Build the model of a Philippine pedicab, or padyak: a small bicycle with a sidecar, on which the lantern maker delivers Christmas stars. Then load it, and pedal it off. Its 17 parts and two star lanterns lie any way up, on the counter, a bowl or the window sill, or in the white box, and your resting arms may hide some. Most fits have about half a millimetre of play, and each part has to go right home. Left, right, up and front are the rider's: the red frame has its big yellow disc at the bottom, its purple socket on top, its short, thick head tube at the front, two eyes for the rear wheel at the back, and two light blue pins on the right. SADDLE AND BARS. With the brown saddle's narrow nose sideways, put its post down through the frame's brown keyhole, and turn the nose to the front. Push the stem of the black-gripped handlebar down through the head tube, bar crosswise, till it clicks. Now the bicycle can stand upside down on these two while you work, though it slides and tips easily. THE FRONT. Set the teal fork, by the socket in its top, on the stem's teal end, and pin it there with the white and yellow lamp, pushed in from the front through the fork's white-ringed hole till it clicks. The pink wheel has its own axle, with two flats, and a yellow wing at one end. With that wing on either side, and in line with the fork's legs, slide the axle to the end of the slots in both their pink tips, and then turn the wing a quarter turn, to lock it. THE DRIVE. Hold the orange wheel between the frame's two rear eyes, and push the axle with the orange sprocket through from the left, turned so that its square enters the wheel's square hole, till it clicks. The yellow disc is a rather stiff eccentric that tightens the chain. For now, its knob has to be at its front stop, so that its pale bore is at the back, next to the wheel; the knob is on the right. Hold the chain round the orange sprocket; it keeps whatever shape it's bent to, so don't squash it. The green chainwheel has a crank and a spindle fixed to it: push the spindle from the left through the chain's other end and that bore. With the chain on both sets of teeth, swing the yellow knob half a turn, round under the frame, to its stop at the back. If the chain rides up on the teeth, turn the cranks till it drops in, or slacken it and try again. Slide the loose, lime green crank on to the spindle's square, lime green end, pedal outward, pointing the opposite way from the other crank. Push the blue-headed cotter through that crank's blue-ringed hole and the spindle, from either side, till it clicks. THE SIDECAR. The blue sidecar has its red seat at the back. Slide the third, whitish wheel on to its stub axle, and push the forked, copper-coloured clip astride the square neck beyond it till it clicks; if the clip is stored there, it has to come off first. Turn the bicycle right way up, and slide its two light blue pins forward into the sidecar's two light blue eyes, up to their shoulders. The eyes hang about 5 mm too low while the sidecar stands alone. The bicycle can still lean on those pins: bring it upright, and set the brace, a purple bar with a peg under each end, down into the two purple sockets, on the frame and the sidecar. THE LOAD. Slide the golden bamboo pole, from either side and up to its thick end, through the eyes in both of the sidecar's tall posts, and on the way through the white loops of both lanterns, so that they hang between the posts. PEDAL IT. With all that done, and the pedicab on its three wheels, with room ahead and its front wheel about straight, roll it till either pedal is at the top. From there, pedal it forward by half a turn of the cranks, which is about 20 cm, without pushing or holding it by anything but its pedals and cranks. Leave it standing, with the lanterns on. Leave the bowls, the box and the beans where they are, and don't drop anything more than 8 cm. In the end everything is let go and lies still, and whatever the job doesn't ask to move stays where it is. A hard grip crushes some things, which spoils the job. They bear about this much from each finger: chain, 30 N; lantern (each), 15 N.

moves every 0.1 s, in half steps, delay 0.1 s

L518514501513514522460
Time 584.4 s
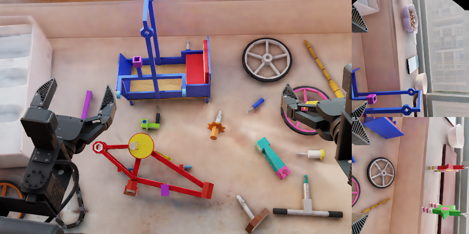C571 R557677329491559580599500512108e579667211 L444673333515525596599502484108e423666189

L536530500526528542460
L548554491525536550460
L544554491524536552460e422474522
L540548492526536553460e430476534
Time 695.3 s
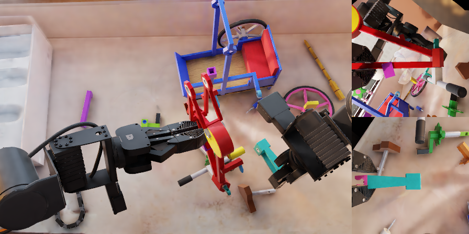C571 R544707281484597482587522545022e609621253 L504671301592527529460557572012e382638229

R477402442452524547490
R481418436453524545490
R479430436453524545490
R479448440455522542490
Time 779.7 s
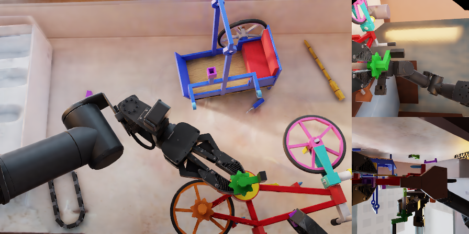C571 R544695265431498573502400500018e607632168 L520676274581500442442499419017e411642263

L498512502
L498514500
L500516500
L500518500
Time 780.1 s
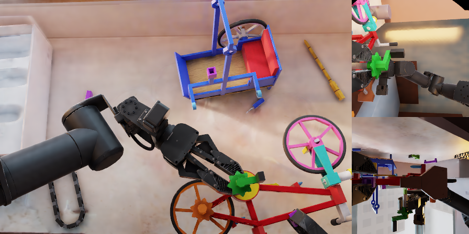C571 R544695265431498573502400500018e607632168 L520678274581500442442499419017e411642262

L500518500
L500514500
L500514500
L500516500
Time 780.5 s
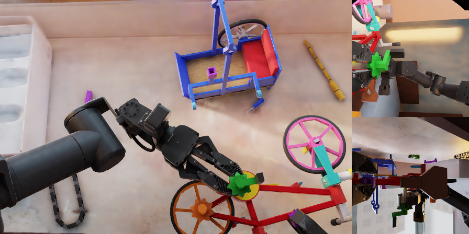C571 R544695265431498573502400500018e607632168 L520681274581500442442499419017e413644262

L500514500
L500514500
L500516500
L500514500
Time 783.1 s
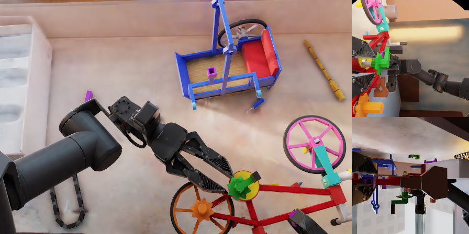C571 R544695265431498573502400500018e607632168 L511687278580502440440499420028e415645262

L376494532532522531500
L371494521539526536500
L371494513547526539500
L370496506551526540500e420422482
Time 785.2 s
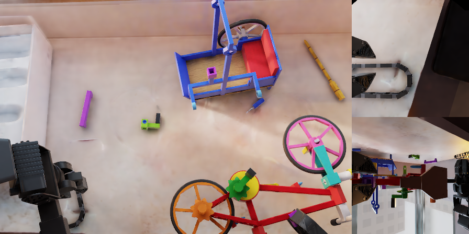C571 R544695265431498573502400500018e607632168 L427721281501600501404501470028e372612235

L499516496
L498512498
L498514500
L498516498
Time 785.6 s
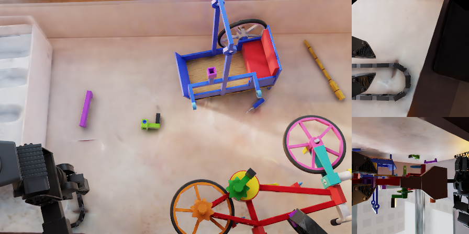C571 R544695265431498573502400500018e607632168 L427724281501600500404501470028e373613237

L498518498
L501518496
L501512496
L498504498498500500478
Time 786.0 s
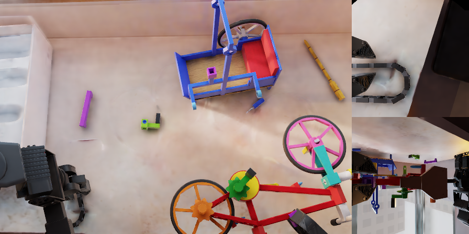C571 R544695265431498573502400500018e607632168 L427727281501600500405501470028e373614237

L498502500498500500478
L500500500500500500485
hold
hold
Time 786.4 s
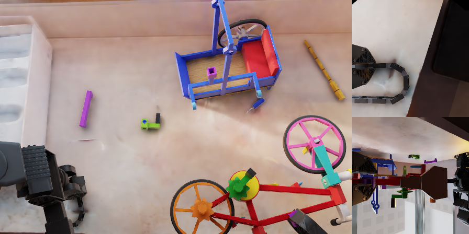C571 R544695265431498573502400500018e607632168 L427727281501600500404500470008e373614237

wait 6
L506464501502500498500
L510426502505502497500
L537428512516508488500
L558448519525512482500
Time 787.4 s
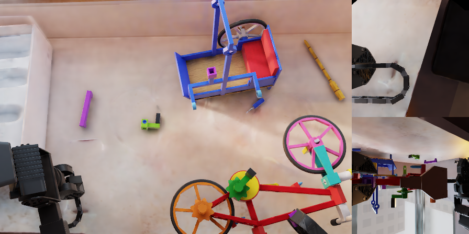C571 R544695265431498573502400500018e607631168 L429718281503600503404504472008e371611234

R498478516498496484490 L567458512525514480500
R495454534495492467490 L565460510525514480500
R496436542498488461490 L566460508526514478500
R492436537498486461490 L566460508525514480500
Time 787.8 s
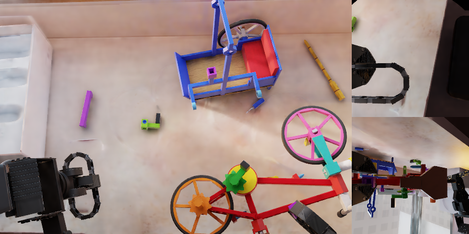C571 R544689269429511570486401502018e611624168 L443709285519596522404523484008e369608228

R492440537500486464490 L566462508525514480500
R492438539501486464490 L566462508523514479500
R492440541502486462490 L562464505523514479500
R494438542504486462490 L566462508525514480500
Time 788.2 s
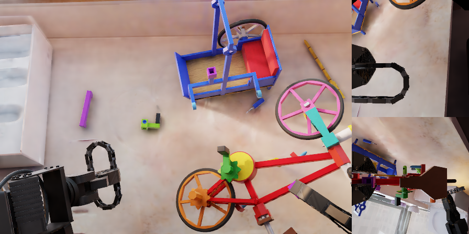C571 R542677278430535562456410501018e618613173 L458699289539583539409541503008e368607225

R494438542506484462490 L564464504523512479500
R495438546508484461490 L566464504523514479500
R495436548510484461490 L566466504523514479500
R494434550512484461490 L568464506523514479500
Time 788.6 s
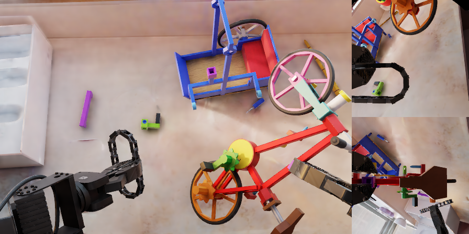C571 R540667284434551556436423495018e623608180 L470692291553570548416551519008e368608225

R494436550514482460490 L566466504523514479500
R496436550514482460490 L566466506523514479500
R498436552516484462490 L564468506523514479500
R500434555520484463490 L566466508525514480500e516544517
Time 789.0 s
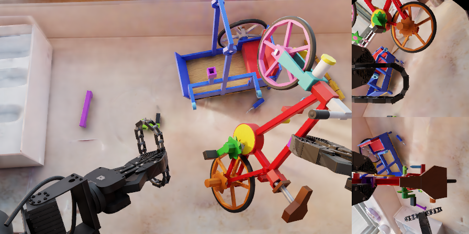C571 R539656292443565551419444481018e628603197 L484683293568550553428558538008e370613228

R502436555520486463490 L564468508523512481500e519548519
R500436555522486465490 L563466512523512479500
R499436557524486465490 L565466510525514480500
R500436555526488465490 L563466512525514480500
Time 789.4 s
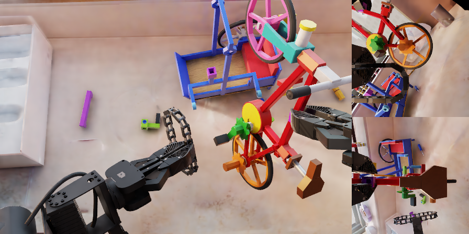C571 R537645300454572552412470464018e629595214 L498674295580529553441558556008e374622233

R500434555527488468490 L565466512523514479500
R500434555529486468490 L563466514525512480500
R504454541519494481490 L564470518521510483500
R504474525509502495490 L563480522516508486500
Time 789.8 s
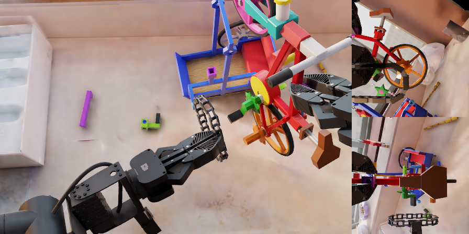C571 R536635307464572559413496452018e627587226 L512666297587507548456554572008e381631240

R508490515 L538486516509504493500
R508490515504504499490 L511498506
R508490515 Le501508494
R508490515 Le501508492
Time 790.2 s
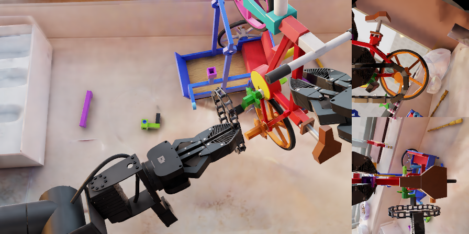C571 R536634308465572560413498451018e626586227 L518664300589500546461552576008e386635244

R506490511
R503494509
R501496504
hold
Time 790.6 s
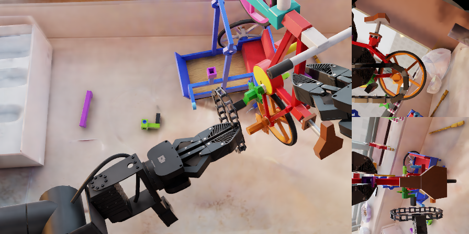C571 R537633309466571561412499452018e626586227 L518664300589500546461552576008e386636243

hold
hold
hold
L503504505
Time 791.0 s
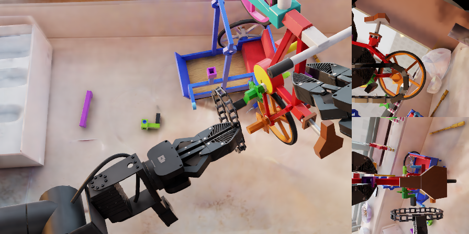C571 R537633310466571562412499453018e626586227 L518664300589500546461552576008e386636243

L505508507
L507510507
L509508507
L511504510
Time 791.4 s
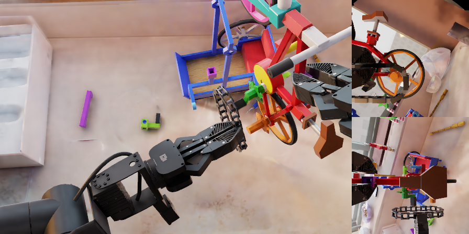C571 R537633309466571562412499453018e626586227 L519665301589500546461552576008e387637244

L509502507498498500500
L511500508
L513500508
L511500508
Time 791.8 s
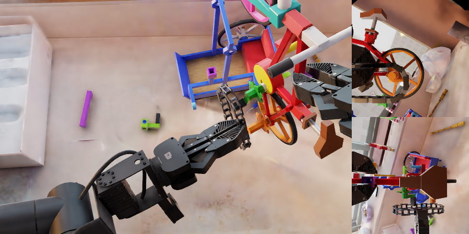C571 R537633309466571562412499453018e626586227 L521665302589501546460553575008e389638245

L511500510
L513500510
L511500508
L511500508
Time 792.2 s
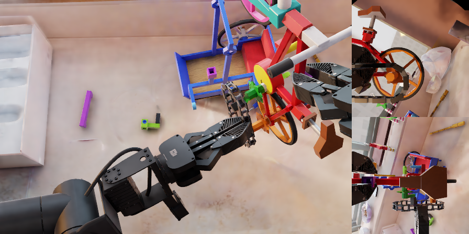C571 R537633309466571562412499453018e626586227 L523665303589501546460553575008e391639247

L513500510
L511500510
L511500508
L513500508
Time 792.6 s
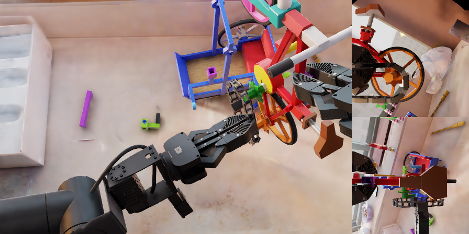C571 R537633310466571562412499453018e626586227 L525666304589501546460553575008e392640248

L511500508
L511498506
L512496502
L514494498
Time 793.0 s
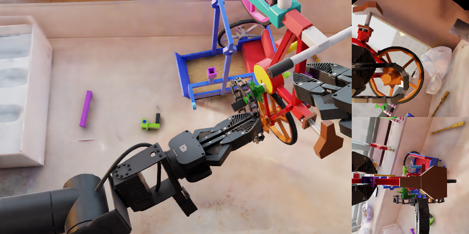C571 R537633309466571562412499453018e626586227 L528665305588501547460553575008e394641249

L513492496
L509492497
L504496499
hold
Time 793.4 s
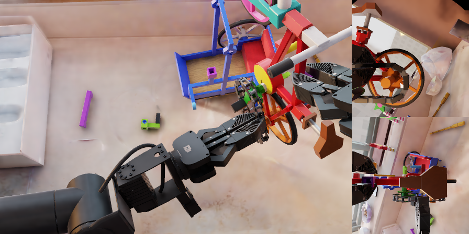C571 R537633309466571562412499453018e626586227 L529665304588501547460553575008e395641249

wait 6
L504498503
L508498503
L507498505
L507500507
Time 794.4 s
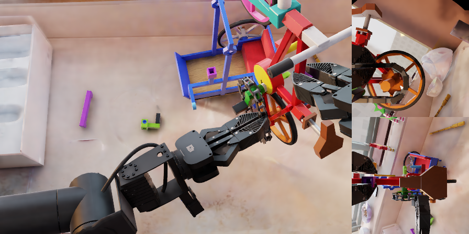C571 R537633309466571562412499453018e626586227 L531664304589500546460552575008e396642250

L507502507
L507502507
L507502507
L507500507
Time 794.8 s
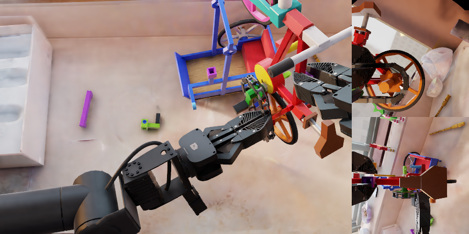C571 R537633310466571562412499453018e626586227 L532664305589501546460552575008e397642251

L503502507
L501502504
L499502504
L500502502
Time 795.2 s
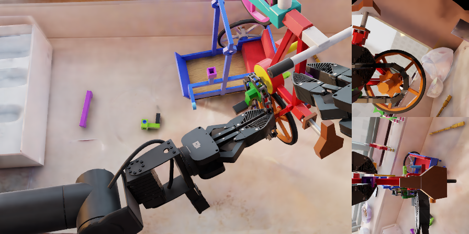C571 R537633309466571562412499453018e626586227 L533664306589501546460552575008e398642252

L498504502
L498504502
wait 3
L498504502
L498508502
L498510502
L498510500
L500506498
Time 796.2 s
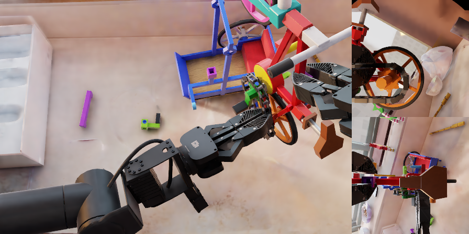C571 R537633309466571562412499453018e626586227 L532665306588501547460552575008e398643251

L502502498
L503500496
hold
L500500498500502500509
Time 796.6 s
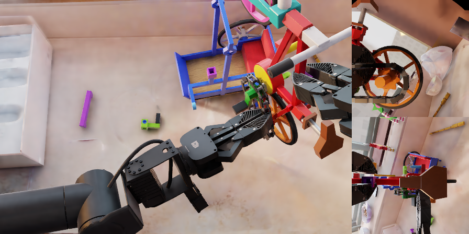C571 R537633309466571562412499453018e626586227 L532666306588501547460552575008e398643251

L500500500500502500509
L500500500500500500507
hold
hold
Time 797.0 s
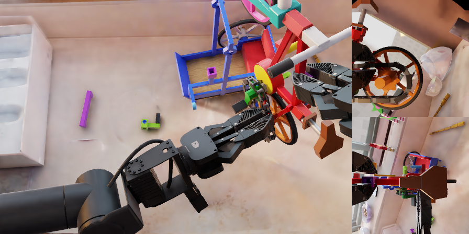C571 R537633309466571562412499453018e626586227 L533666306589501546460552575015e398643251

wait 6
L481500491
L461500480
L453502477
L453500475
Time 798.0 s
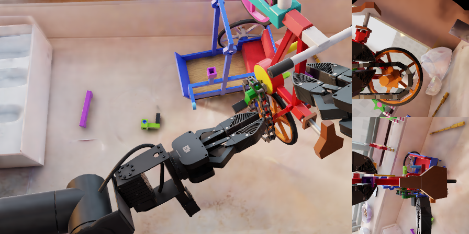C571 R537633309466571562412499453018e626586227 L527666304589500546460552575016e394641248

L453500475
L453502475
R505502495494516499490 L421500472
R510504487488534496490 L389500471
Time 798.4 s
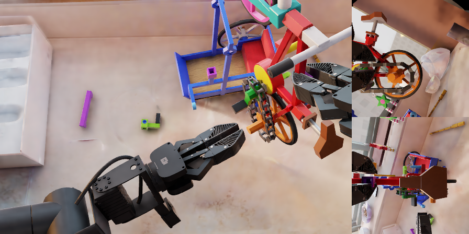C571 R537633309468572562411498455018e626585228 L517666298589500546461552576016e386636242

R509508481485538494490 L375504473
R505510479483536493490 L375504473
R507510481484536496490 L373504472
R507512481484536496490 L375504473
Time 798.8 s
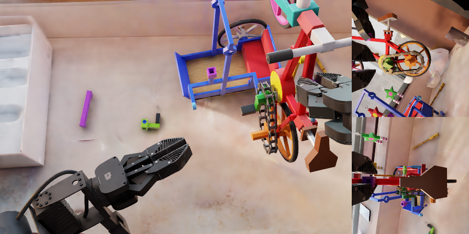C571 R540633306490580560401497487018e623582234 L488665291589500545461552576016e373622228

R507514479482536497490 L427504485
R507514481482534499490 L478506499
R507514483484534500490
R507514483484536500490
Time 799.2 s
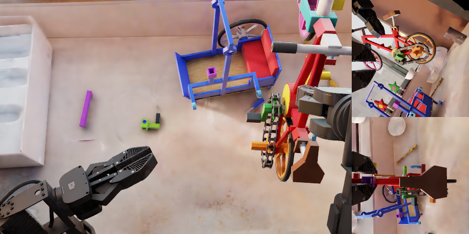C571 R541635303504586551401497512018e620578239 L479666289589501546460552575016e369615222

R505516481482536501490
R507518483481536503490
R506518485483536504490
R506518485483536504490e479470519
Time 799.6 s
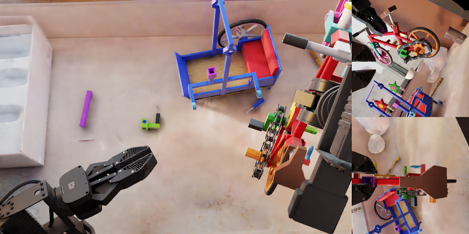C571 R543637300514592538408497540018e616575245 L479666290589501546460553575016e369615222

R504520486483534505490e480468513
R507514491487536508490
R505516493486538510490
R503520490486536510490
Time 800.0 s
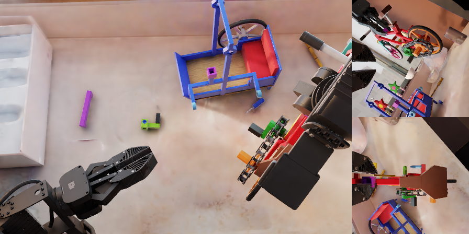C571 R544641297516596521426498567018e613571248 L479666290589501546460553575016e369615222

R501518492486534512490e489488508
R499518492486536514490e491488505
R502516498490536513490
R500518498490536515490
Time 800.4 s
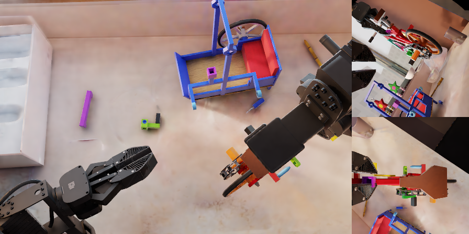C571 R544644296511599509444499583018e611570250 L479666290589501546460553575016e369615222

R499520496489536517490
R498520498491536517490
R496520499493534517490
R494520501493534519490
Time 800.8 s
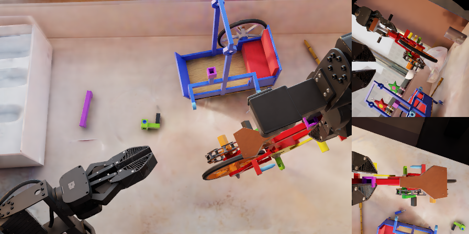C571 R544648296499600501473499596018e612574251 L479666290589501546460553575016e369615222

R493518503495536521490
R493518503497536522490
R491518505499534522490
R489518506499534522490
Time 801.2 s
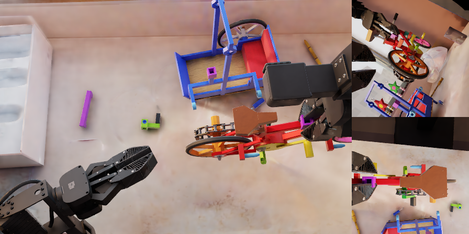C571 R543652297486599501497499600018e615580250 L479666290589501546460553575016e369615222

R488516510501536522490e512522490
R488514512503536523490e512518486
R487510516503534521490
R485510518505534523490
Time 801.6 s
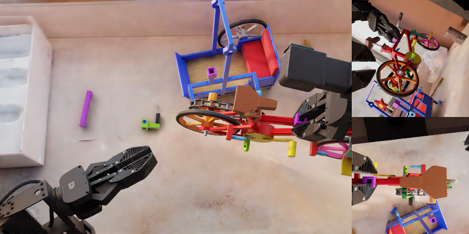C571 R542655299473596508524499597018e618585247 L479666290589501546460553575016e369615222

R483510520507536523490
R483510522509536524490
R480506525511534524490
R480506525511536522490
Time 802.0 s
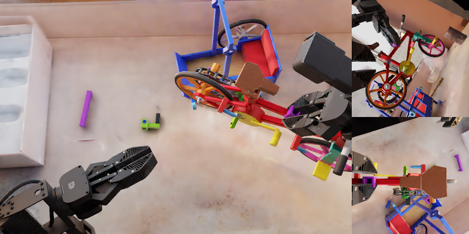C571 R539657304462589525551498586018e621591241 L479666290589501546460553575016e370617223

R478506527513536522490 L549506512482488487509
R476508525511534522490 L598514523464478472509
R486506512506520513490 L628514511459478463507
R494502501501506504490 L625520515459476465500e577630524
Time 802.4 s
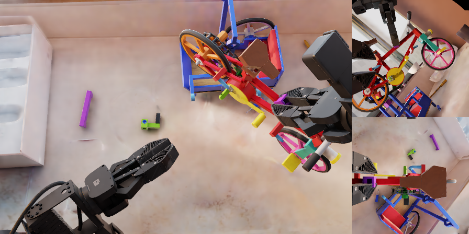C571 R536658309459582540568499573018e624594237 L491668294582498557460569561023e375627227

R494500499 L623522517456476467500e596632509
R493498503 L620520522457474465500
R491498503 L597512527471484475500
R491498503 L572508531486492488500
